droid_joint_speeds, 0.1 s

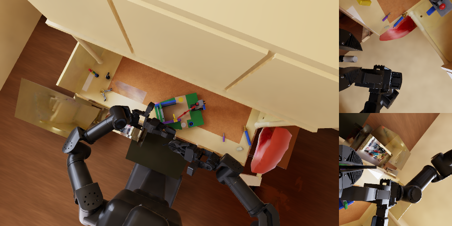R joints 83 -121 -64 -116 -33 -21 23, 357 9 186, -2 93 -38, 79 25 56, 6. L joints -43 52 -48 -99 99 44 -39, 413 21 188, -2 -100 0, -58 2 81, 30. Camera 413 46 1126, 11 4 -99, 38 -93 0

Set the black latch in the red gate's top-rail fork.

[0.00, 0.00, 0.00, 0.00, 0.00, 0.00, 0.00, 1.00, -0.01, -0.02, 0.00, 0.00, 0.02, 0.00, 0.03, 0.67]
